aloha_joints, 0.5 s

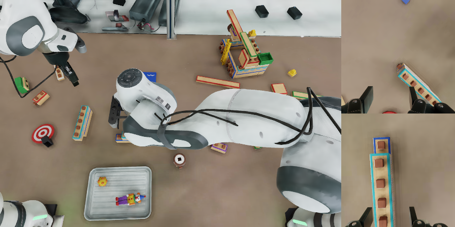R joints 63 45 -3 -81 3 127 -30, 353 120 96, 2 3 -100, 100 1 2, 55. L joints 22 5 -37 -125 2 125 32, 507 395 217, -8 -1 -100, -74 -67 7, 54. Camera 11 -1 904, 45 0 -89, 2 -100 1
[0.378, 0.080, -0.653, -2.183, 0.034, 2.175, 0.560, 0.62, 1.094, 0.779, -0.045, -1.407, 0.053, 2.218, -0.528, 0.63]

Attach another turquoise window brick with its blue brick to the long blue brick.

[0.355, 0.023, -0.654, -2.357, -0.027, 2.163, -0.033, 0.62, 0.970, 0.366, -0.105, -1.953, 0.068, 2.319, -0.505, 0.63]
